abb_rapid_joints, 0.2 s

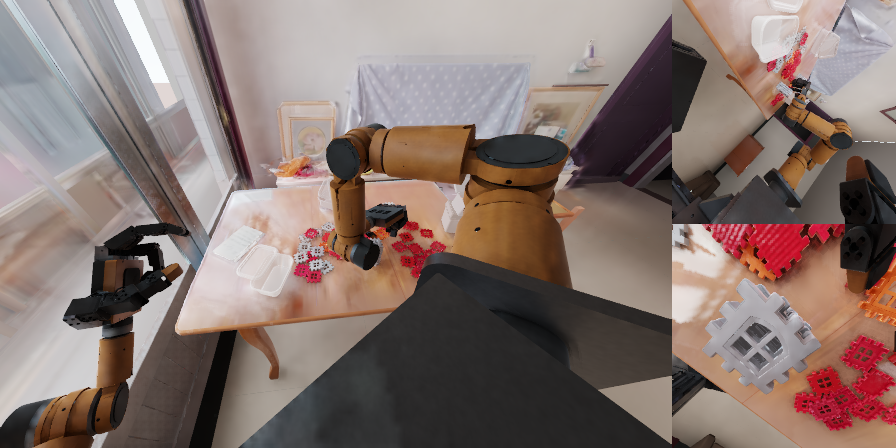R joints -10 83 101 87 98 -84 -13, 480 -594 42, -15 -2 -99, 45 89 -8, 50, tips -93 -73 150, -112 -134 149, -79 -142 150, -38 -90 42, -19 -109 34. L joints -90 -103 -95 93 21 43 89, 523 40 329, -39 -92 2, 92 -39 10, 69, tips -93 70 152, -117 143 154, -92 160 151, -37 91 42, -18 109 35. Torso joints 477. Base. Head -38 42. Camera 79 -39 686, 59 -46 -66, -61 -79 0
T_ROB_R: MoveAbsJ [-10.0,83.5,101.4,87.2,97.6,-84.1,-13.1], vmax, fine, tool0;
T_ROB_R: g_MoveTo 50.1;
T_ROB_R: Set_thumb [-93.0,-72.8,149.8];
T_ROB_R: Set_index [-112.2,-133.7,148.7];
T_ROB_R: Set_middle [-78.7,-141.7,150.0];
T_ROB_R: Set_ring [-37.7,-90.5,41.6];
T_ROB_R: Set_little [-18.9,-108.9,34.5];
T_ROB_L: MoveAbsJ [-90.0,-102.7,-95.0,92.6,21.0,42.6,88.9], vmax, fine, tool0;
T_ROB_L: g_MoveTo 69.1;
T_ROB_L: Set_thumb [-93.5,70.3,152.1];
T_ROB_L: Set_index [-117.3,142.9,154.0];
T_ROB_L: Set_middle [-91.9,160.1,151.1];
T_ROB_L: Set_ring [-37.4,90.8,41.6];
T_ROB_L: Set_little [-18.4,109.1,35.0];
Set_torso [476.7];
Set_base [0.0,0.0,0.0];
Set_head [-38.0,42.0];

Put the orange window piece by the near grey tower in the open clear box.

T_ROB_R: MoveAbsJ [-8.7,82.7,100.9,88.4,97.2,-83.8,-13.4], vmax, fine, tool0;
T_ROB_R: g_MoveTo 48.6;
T_ROB_R: Set_thumb [-93.0,-72.7,149.9];
T_ROB_R: Set_index [-112.5,-133.7,147.9];
T_ROB_R: Set_ring [-37.7,-90.7,42.1];
T_ROB_R: Set_little [-19.0,-108.9,34.4];
T_ROB_L: g_MoveTo 68.0;
T_ROB_L: Set_thumb [-93.3,70.4,152.0];
T_ROB_L: Set_index [-117.6,143.2,154.0];
T_ROB_L: Set_middle [-92.0,160.2,151.0];
T_ROB_L: Set_ring [-37.3,90.9,41.8];
T_ROB_L: Set_little [-18.4,109.2,35.2];
Set_head [-37.9,42.0];
